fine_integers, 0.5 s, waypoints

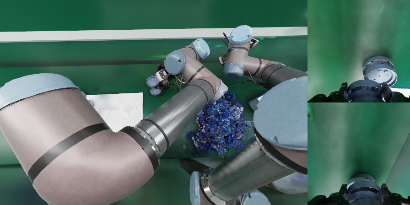R 644 -490 65, 8 -54 -84, 99 14 0, 63. L 546 7 66, -4 55 -84, -100 -9 -1, 63. Camera 233 38 723, 28 -2 -96, -3 -100 1
64402,-49017,6532,17402,20047,-5233,6264,54635,728,6590,-19811,18143,5827,6267

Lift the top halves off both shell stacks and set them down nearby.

63602,-42985,5322,12769,22754,-3840,5960,60257,5102,5317,-23643,14193,7030,5960
